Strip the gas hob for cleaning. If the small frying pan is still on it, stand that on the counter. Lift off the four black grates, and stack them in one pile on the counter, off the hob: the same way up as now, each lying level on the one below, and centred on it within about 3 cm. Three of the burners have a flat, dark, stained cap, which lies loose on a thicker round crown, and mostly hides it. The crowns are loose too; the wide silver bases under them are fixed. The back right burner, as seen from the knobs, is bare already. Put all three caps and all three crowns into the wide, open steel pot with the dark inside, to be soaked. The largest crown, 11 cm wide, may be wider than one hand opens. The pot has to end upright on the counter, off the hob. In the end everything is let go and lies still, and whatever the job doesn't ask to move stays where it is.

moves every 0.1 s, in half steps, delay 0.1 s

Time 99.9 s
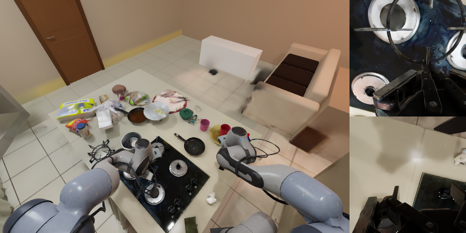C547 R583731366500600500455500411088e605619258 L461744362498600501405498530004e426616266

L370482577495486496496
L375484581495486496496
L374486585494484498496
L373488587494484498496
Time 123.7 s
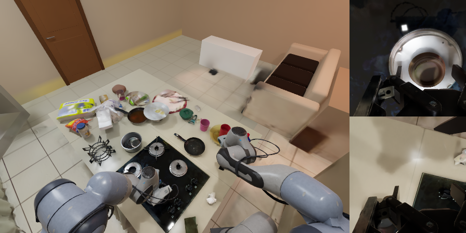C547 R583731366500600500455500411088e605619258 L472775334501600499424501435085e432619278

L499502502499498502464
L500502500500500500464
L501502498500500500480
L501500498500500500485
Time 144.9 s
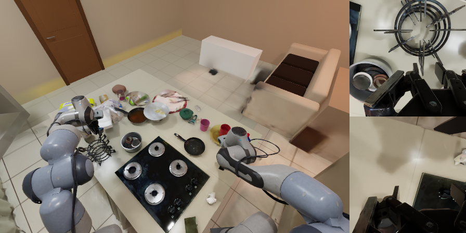C547 R583731366500600500455500411088e605619258 L365725421498600498408499539041e401635309

L527438438502500494540
L523462450502500494527
L519478464503500492515
L514492481503500492500
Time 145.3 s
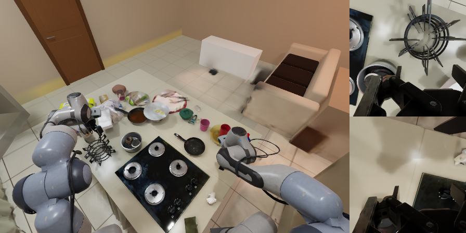C547 R583731366500600500455500411088e605619258 L368715414497600498408498539086e404629301

L509500494503500492500
L508504503503500492500
L504504508503500492500
L504502511503500492500
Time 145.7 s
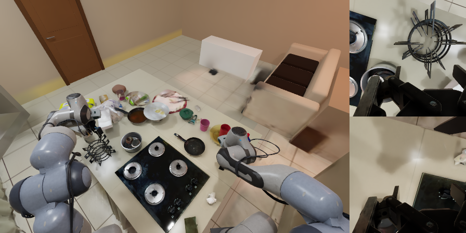C547 R583731366500600500455500411088e605619258 L369714410497600497408498539088e406627298

L504500511503500492500
L503500510505502494500
L500500510504502495500
L498500509
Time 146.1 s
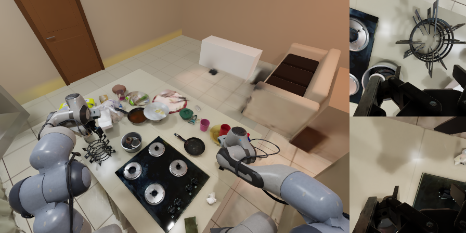C547 R583731366500600500455500411088e605619258 L370714410499600498407500538088e405627298

L498500509
L500502507
L500502507
L499502504
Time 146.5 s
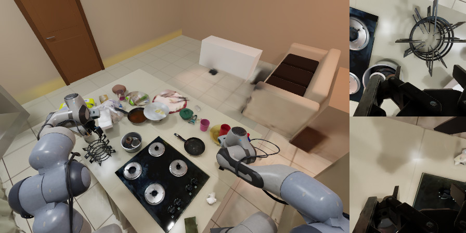C547 R583731366500600500455500411088e605619258 L370714411500600499408501539088e405627298

L499502504
L498502503
L498502503
hold
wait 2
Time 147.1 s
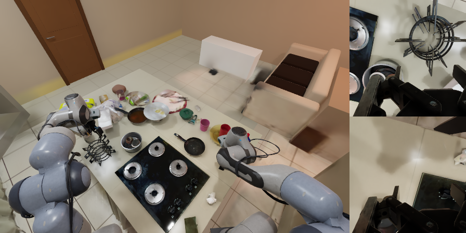C547 R583731366500600500455500411088e605619258 L370714411500600499408501539088e405627298

hold
hold
hold
hold
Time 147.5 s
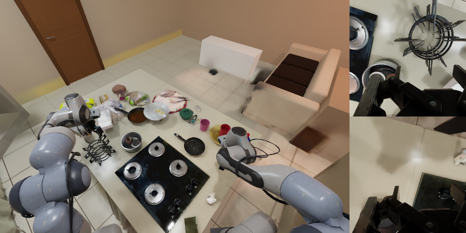C547 R583731366500600500455500411088e605619258 L369714412500600499408500539088e405627299

hold
hold
hold
hold
